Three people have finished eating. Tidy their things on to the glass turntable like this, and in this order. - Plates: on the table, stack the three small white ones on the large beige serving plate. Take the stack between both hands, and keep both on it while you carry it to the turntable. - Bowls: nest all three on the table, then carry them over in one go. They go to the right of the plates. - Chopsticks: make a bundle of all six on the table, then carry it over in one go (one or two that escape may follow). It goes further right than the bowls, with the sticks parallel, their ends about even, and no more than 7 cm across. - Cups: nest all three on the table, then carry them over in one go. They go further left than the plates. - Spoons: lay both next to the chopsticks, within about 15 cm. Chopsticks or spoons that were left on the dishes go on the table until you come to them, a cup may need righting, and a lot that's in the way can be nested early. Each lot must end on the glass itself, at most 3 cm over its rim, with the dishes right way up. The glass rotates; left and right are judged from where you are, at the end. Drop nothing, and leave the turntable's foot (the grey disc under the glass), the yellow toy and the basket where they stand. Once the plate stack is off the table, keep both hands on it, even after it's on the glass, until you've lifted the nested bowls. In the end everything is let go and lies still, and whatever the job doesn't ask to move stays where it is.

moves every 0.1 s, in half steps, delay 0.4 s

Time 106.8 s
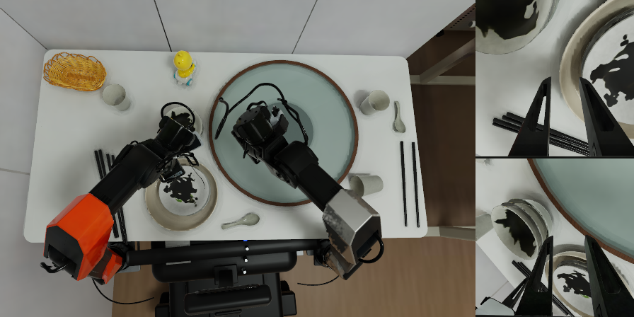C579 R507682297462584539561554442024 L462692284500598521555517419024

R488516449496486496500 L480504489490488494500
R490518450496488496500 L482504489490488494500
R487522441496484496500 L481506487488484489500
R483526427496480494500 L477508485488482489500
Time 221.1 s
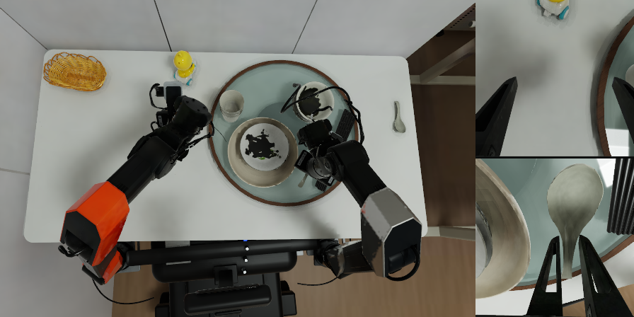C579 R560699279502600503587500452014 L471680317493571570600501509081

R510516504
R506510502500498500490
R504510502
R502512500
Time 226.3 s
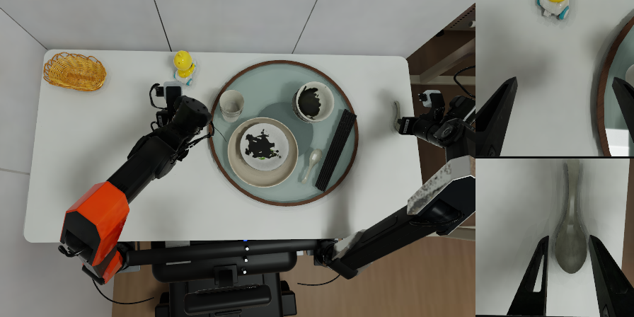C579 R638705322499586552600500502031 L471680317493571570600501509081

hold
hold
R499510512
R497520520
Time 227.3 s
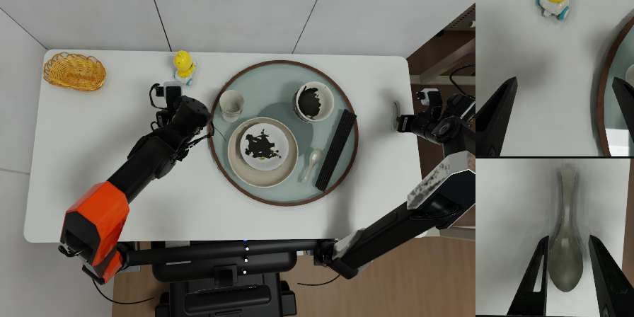C579 R639708325499585552600500502031 L471680317493571570600501509081

R498514506
R498516508
R498516508
R498512504498500500468
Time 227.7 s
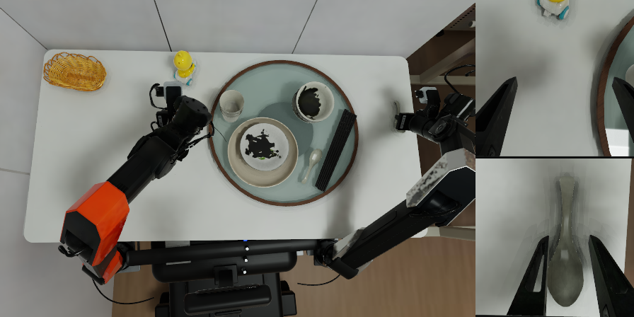C579 R640710327500584554600500502031 L471680317493571570600501509081

R498506502498500500468
R498500502500500500483
R498502502500500500484
R498502502500500500484
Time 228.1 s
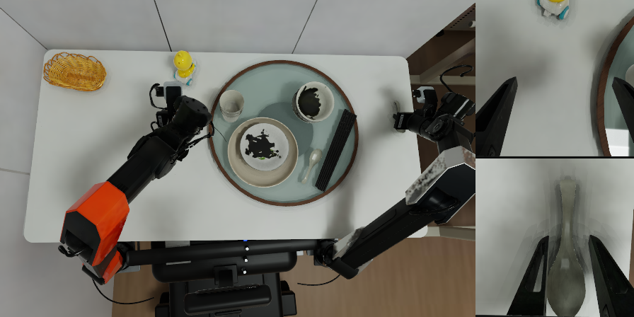C579 R639712328499585553600500502024 L471680317493571570600501509081

R498502500500500500484
hold
hold
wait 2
R496472496
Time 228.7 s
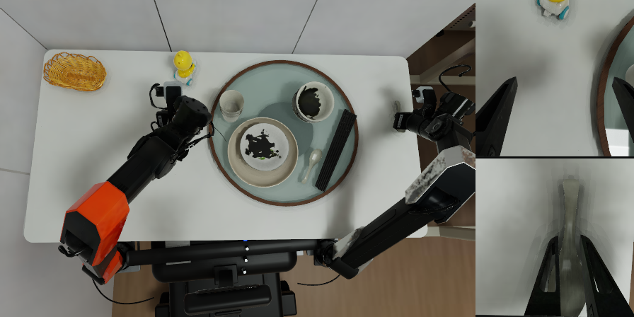C579 R639713329499585553600500502016 L471680317493571570600501509081

R492446490
R473446473
R460454460504502498490
R448472450
R444482451500512500490
R440484455500522498490
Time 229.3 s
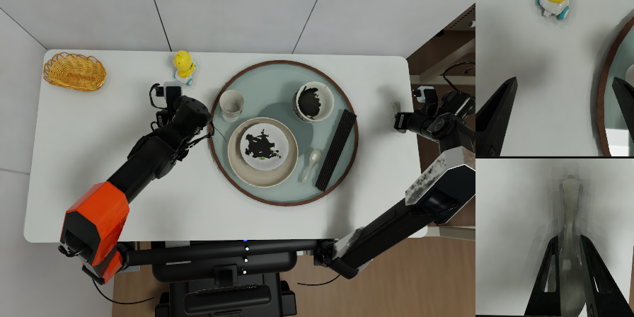C579 R638709327499585552600500501016 L471680317493571570600501509081

R438486459500522498490
R436488463500522500490
R434488465500522500490
R433486469502520498490
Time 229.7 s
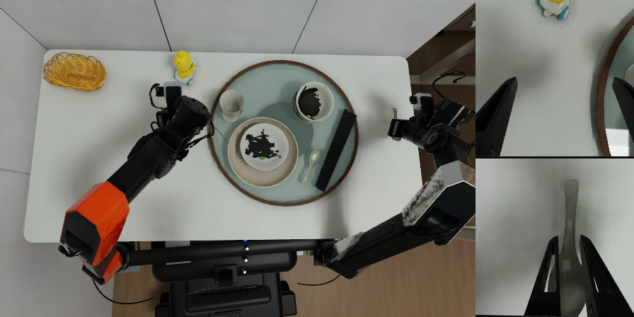C579 R627703317505585552600500491016 L471680317493571570600501509081

R433486473502520498490
R429488477502522500490
R431488479500520500490
R429488481500518500490
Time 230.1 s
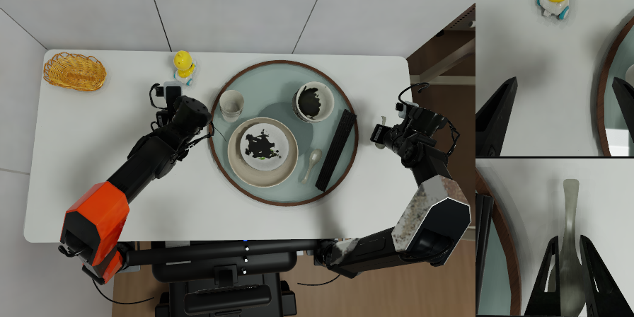C579 R616702311513585550597500475016 L471680317493571570600501509081

R427490483500522500490
R427490487500520500490
R426492493498518498490
R426490499500520498490
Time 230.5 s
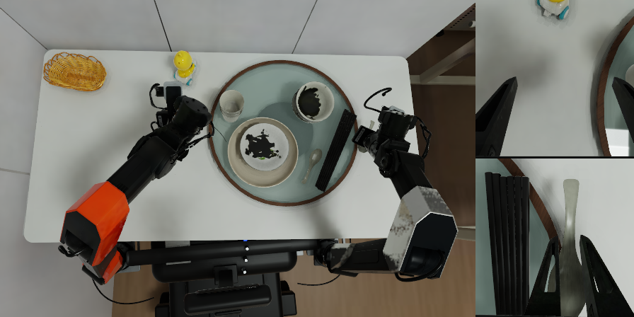C579 R604699307523585548590500457016 L471680317493571570600501509081

R426494501500518500490
R426500505498512500490
R425504511498510500490
R431508513498508500490
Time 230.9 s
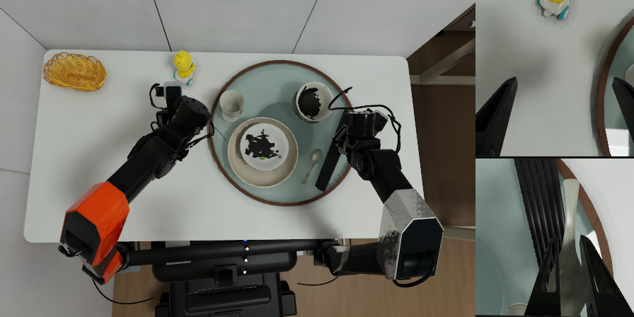C579 R590698304531584544581501441016 L471680317493571570600501509081

R456506508
R472516507
R480524505
R484526505
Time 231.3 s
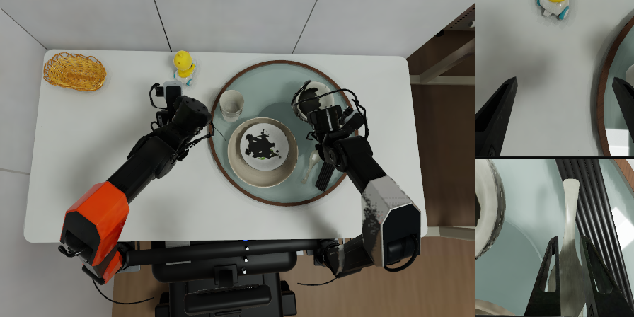C579 R576698305536585539573501432016 L471680317493571570600501509081

R486524503
R490520504
R492514502
R496514500
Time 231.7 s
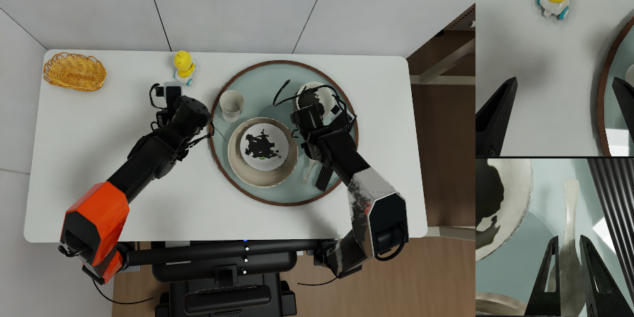C579 R570701306536585539573501431016 L471680317493571570600501509081

R500514500
R502514500
R502516500
R502510500
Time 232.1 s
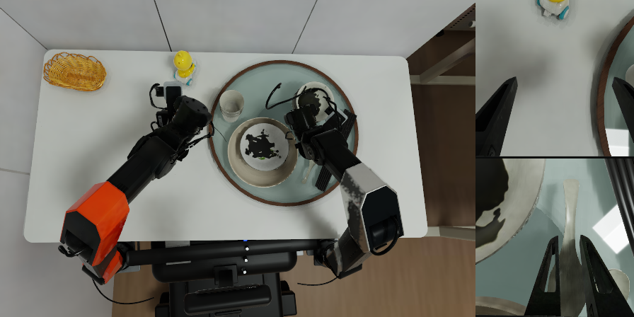C579 R568705307536585539573500432016 L471680317493571570600501509081

R502506498
hold
hold
hold
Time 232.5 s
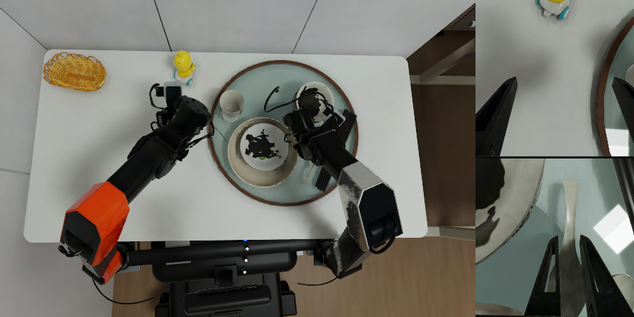C579 R568707307536585539573500432016 L471680317493571570600501509081

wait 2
R500502498500500498514
R500502498500500498508
hold
R500496502
R498496502
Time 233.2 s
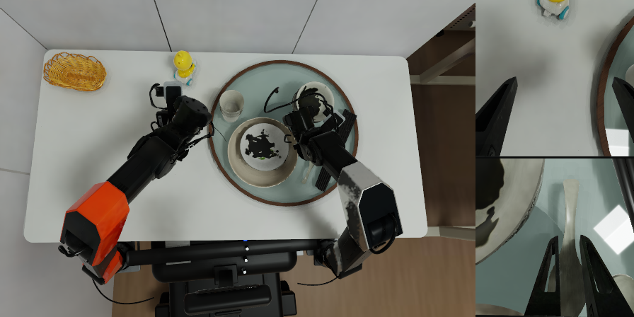C579 R568707307536585539573501432017 L471680317493571570600501509081

R500496502
hold
R494484496
R488472489
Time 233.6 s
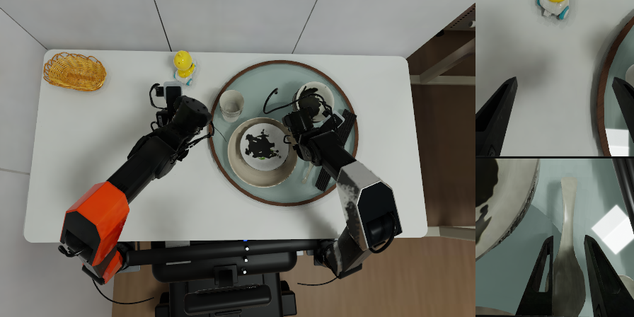C579 R568708307537585538573499432024 L471680317493571570600501509081

R485466487
R485462487
R490476494
R494488500
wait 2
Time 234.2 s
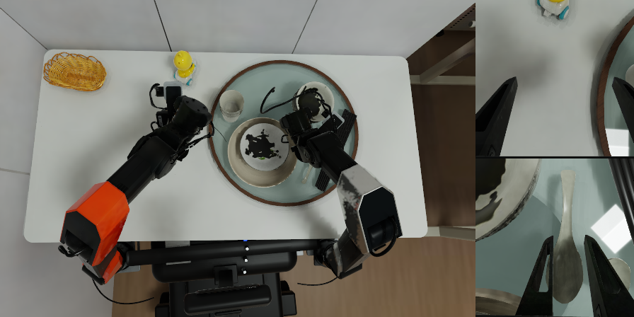C579 R566704305537585538573499431024 L471680317493571570600501509081

hold
hold
R517472479500498500500
R534446459500496500500
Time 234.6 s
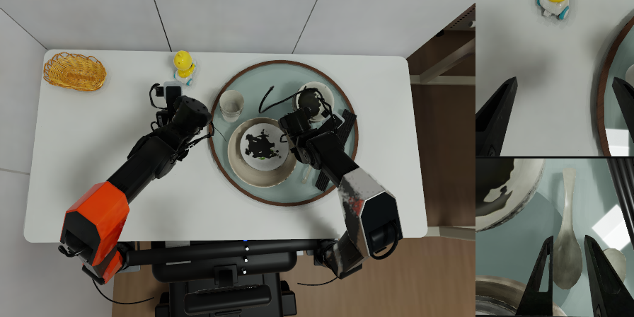C579 R565702304537585539573500432024 L471680317493571570600501509081

R544440452504494500500
R550454452
R550466450500496500500
R536476466
R538478464502498500500
R546474458502496500500
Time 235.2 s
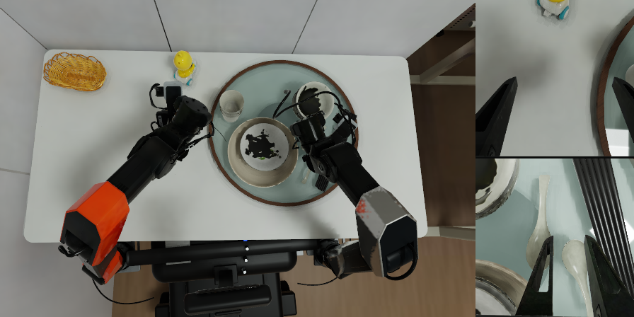C579 R571693298536584542575500434024 L471680317493571570600501509081

R552472450502496500500
R538476466
R538480464502498500540
R544480458498496500540
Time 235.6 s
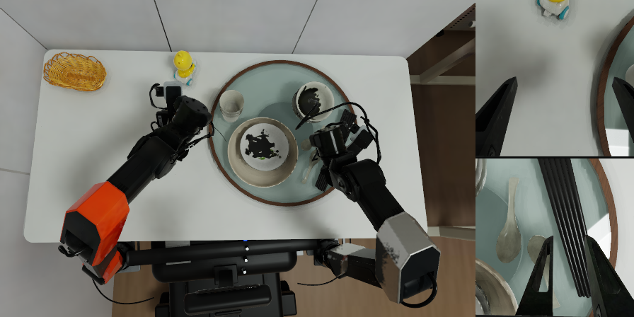C579 R579688290535583542577499437024 L471680317493571570600501509081

R552474448500498500540
R538478464502500500522
R538482462502500500509
R542484458500496500500
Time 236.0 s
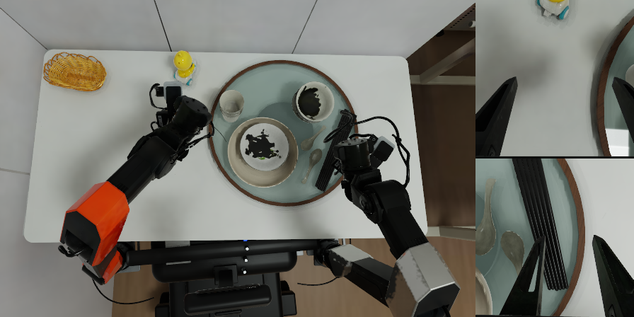C579 R587683283534583544580500439047 L471680317493571570600501509081

R546482454502498500500
R540482460
R523492477
R519502481500500500500
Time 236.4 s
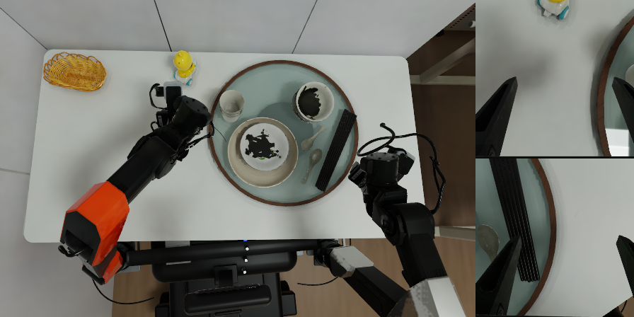C579 R596678274533583546582499442079 L471680317493571570600501509081

R519506479
R521506479
R517502485502500500500
R515504487
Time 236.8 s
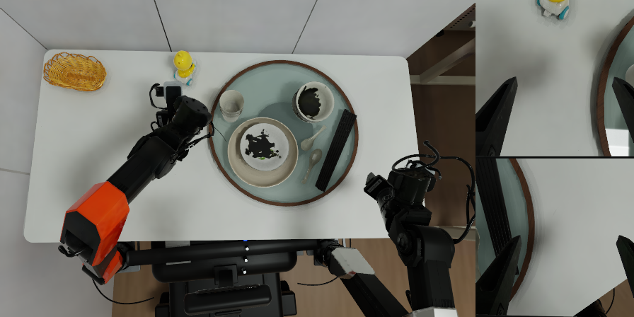C579 R601675268533582547582500443079 L471680317493571570600501509081

R513504487
R513502489
R513502489502500500500
R510502490
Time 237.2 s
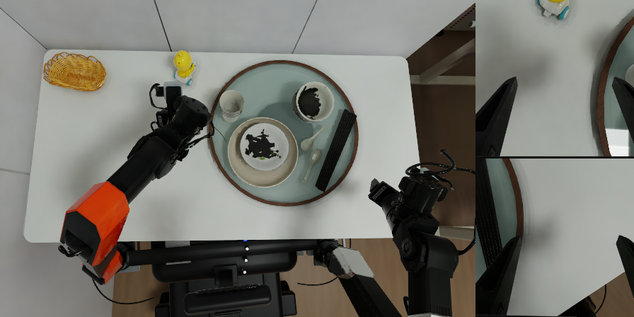C579 R605676265532582547583499444079 L471680317493571570600501509081

R506502492
hold
hold
hold
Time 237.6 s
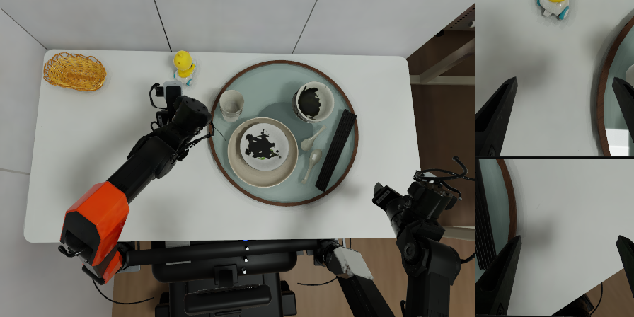C579 R607677263532582547583499445079 L471680317493571570600501509081

hold
hold
hold
hold
hold
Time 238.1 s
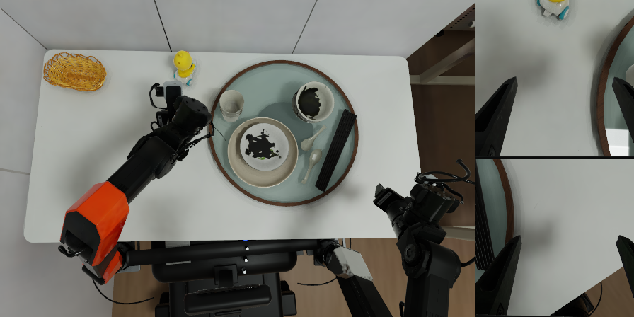C579 R607677262532582547583499444079 L471680317493571570600501509081

hold
hold
hold
hold
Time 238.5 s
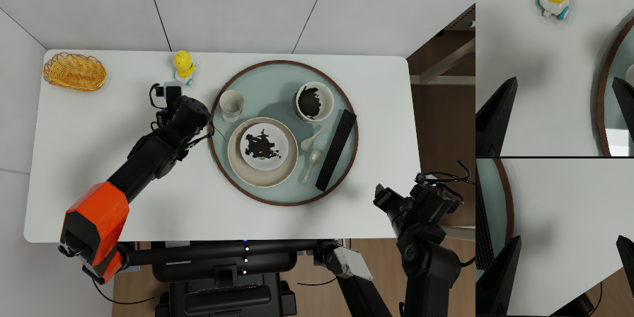C579 R607677262532582547583500444079 L471680317493571570600501509081

hold
hold
hold
hold
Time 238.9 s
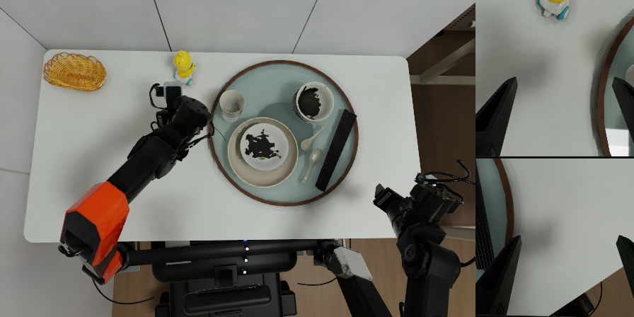C579 R607677262532582547583500444079 L471680317493571570600501509081

done
